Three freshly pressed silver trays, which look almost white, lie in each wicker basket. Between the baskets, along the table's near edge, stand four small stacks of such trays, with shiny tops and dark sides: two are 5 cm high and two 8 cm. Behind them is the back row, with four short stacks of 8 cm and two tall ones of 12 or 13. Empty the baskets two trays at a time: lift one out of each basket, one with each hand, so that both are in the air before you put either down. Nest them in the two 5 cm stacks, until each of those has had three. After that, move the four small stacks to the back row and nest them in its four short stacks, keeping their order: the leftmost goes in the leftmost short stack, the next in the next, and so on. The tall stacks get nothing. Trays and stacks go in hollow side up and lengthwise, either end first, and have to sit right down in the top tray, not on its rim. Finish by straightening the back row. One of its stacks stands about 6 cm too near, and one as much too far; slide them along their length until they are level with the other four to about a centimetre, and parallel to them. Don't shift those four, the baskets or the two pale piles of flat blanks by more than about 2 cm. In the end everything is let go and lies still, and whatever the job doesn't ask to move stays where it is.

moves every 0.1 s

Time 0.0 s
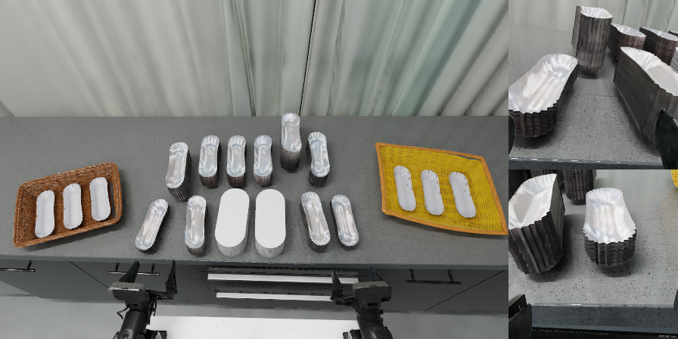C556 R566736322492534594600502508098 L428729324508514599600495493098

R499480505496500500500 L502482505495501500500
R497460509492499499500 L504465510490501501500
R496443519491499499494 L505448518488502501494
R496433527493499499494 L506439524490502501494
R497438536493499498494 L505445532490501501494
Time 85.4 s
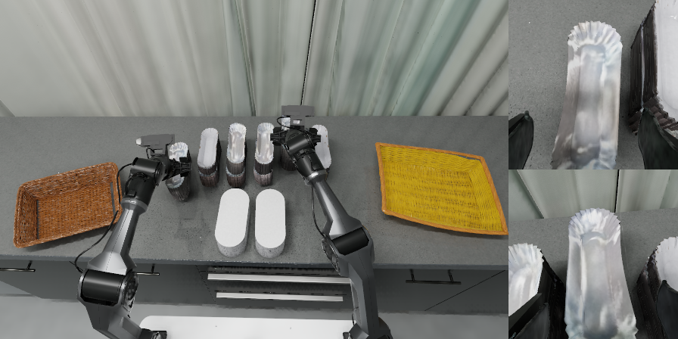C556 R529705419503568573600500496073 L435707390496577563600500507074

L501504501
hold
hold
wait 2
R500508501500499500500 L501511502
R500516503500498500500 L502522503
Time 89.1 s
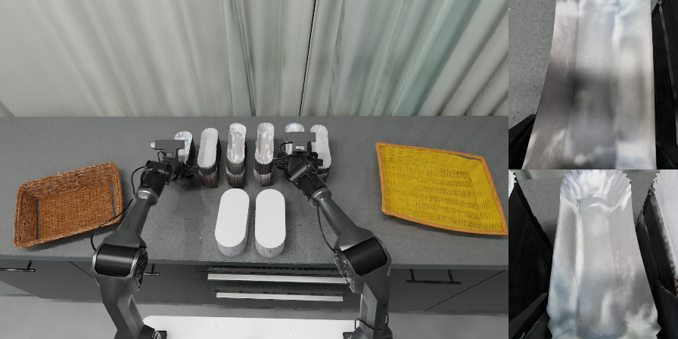C556 R531720407502569572600499498065 L436729404500578563600501499060

R492499488501499501490 L497501511500502499490
R492499493 L498501507
R492500497 L499500504
R493501499 L499500502
R494502500
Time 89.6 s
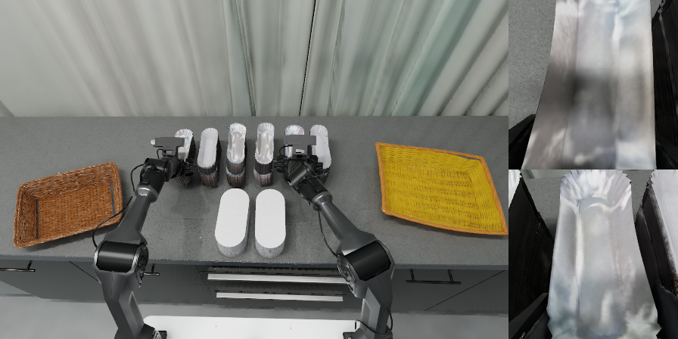C556 R531719405502569573600500497065 L435729406501577563600501498060

R494502500500498500514 L499500501500500499514
R494501500500498500506 L499500501500500499511
R494501500 L499500501500500499508
R497505500 L499495500
R499506500 L499493500
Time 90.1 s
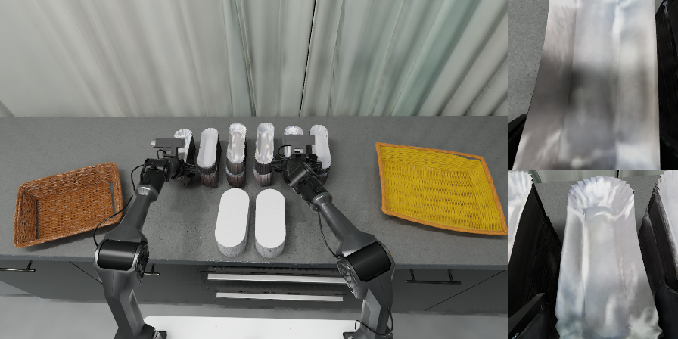C556 R529718405500567574600501499071 L435731406501578562600500498070

R500506500 L499494500
R500506500 L500494500
R501487500499501500500 L500474500503500500500
R501469500500501500500 L500456501505500500500
R510459491 L499447495504500500500
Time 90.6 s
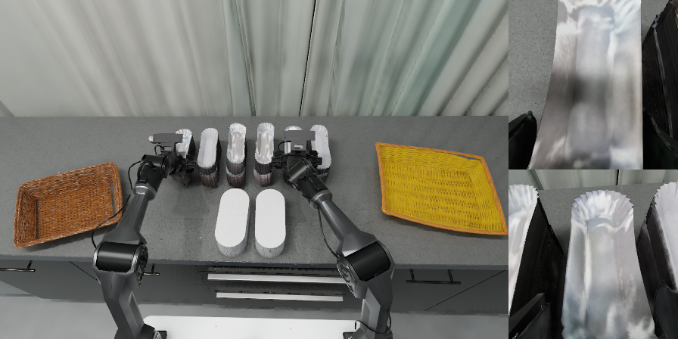C556 R529712405500567574600500500071 L435723407501576565600500498070

R518457482498500500500 L497449488
R528469473498500500500 L496460481
R535479471 L495468478
R535490473501501500500 L495475479498499500500
R535500473 L494482475500499500500
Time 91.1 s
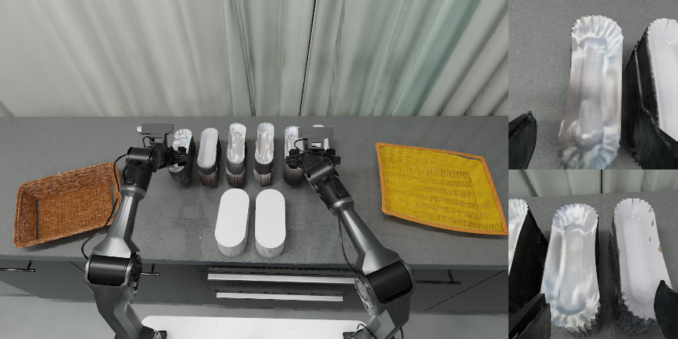C556 R540700395501567574600499500071 L434705400501575566600500498070

R534504474 L492486470503499500500
R531505476 L492492468504498500500
R531505476 L491498468505498500500
R530506477501499501500 L491503469505498500500
R529506478 L490507471505498500500
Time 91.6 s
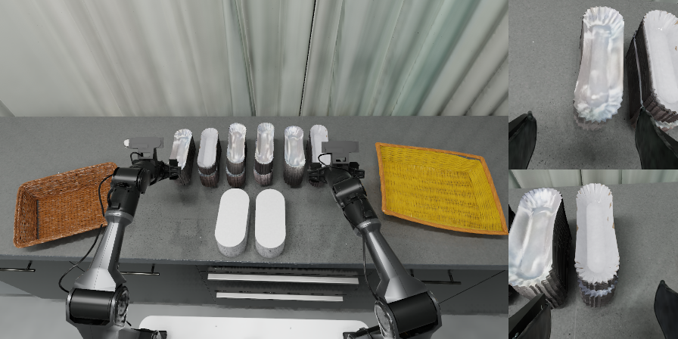C556 R553700384501566575600498500071 L431700385501570571600499500070

R519507486 L492508483504498501500
R515507490 L494508487503499501500
R513508492 L494509490
R513509492 L494510490501499501500
R511509494 L495510492
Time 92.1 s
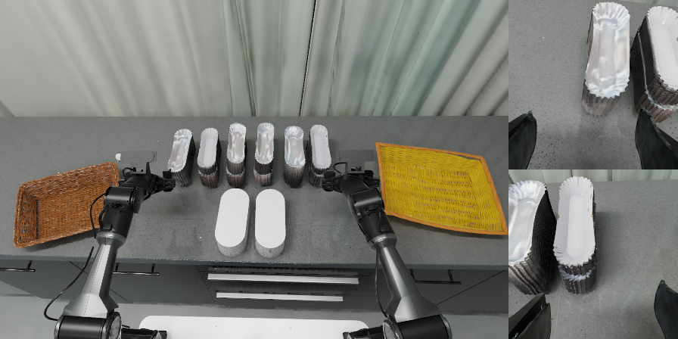C556 R560699377501566575600498501071 L428699377500566575600499501070

R509509496 L497511495
R508509498 L497511497
R507509499 L497511498
R506509499500501502500 L497512498499499501500
R506509499 L497512499
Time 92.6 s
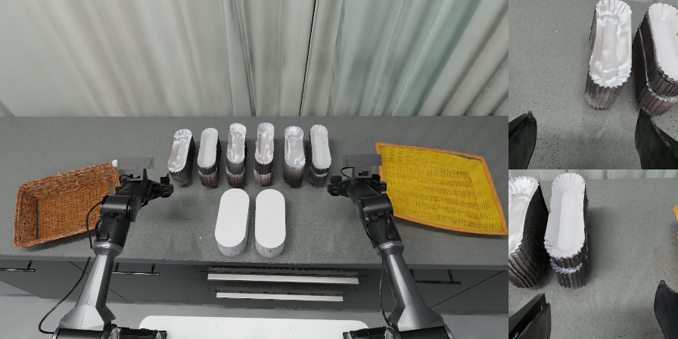C556 R564699374501565576600497502071 L427699373499565576600499501070

R505509500 L497512500
R503509503499501503500 L498511503
R500510504499501503500 L498511505
R499510505499501503500 L499512507
R499510505499501503500 L499513507
R499509506499501503500 L499513507
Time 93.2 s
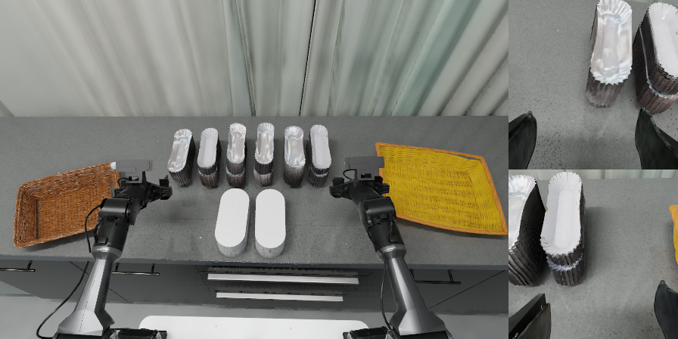C556 R565699373501565576600497502071 L427699371499565576600499502070

R499509506499501503500 L499513507
R499509505499501503500 L499512506
R500509504 L500509505
R500507503 L500506503
R500504502 L500502501
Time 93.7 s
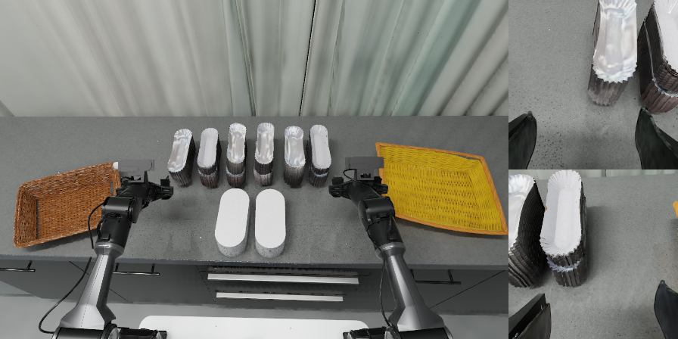C556 R565701374500565576600499501071 L427702373498566575600500502070

hold
hold
hold
hold
hold
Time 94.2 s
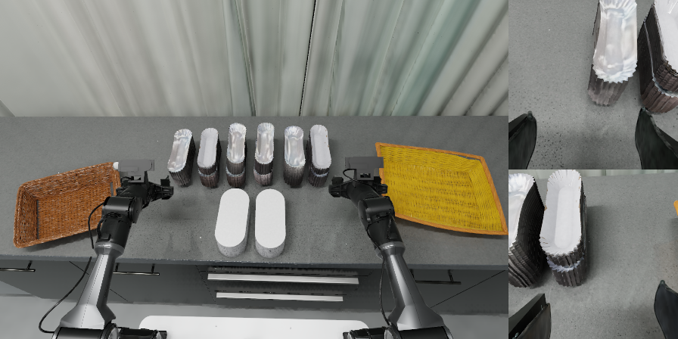C556 R565701375500566575600499501071 L427702373498566575600500502070

hold
hold
hold
hold
hold
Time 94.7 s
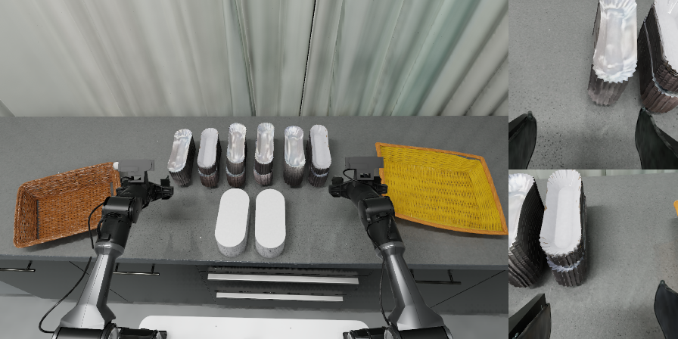C556 R565701375500566575600499501071 L427702373498566575600500502070

hold
hold
hold
hold
hold
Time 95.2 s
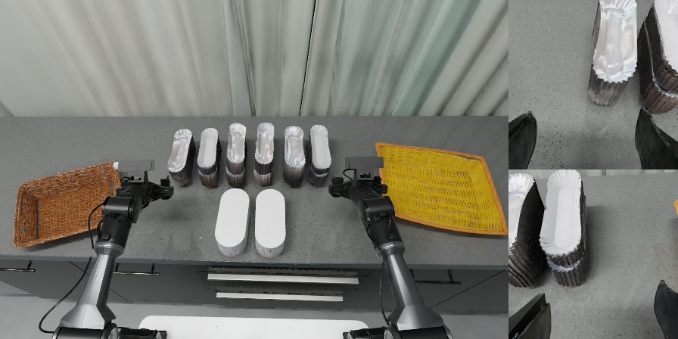C556 R565701375500566575600499501071 L427702373498566575600500502070

done
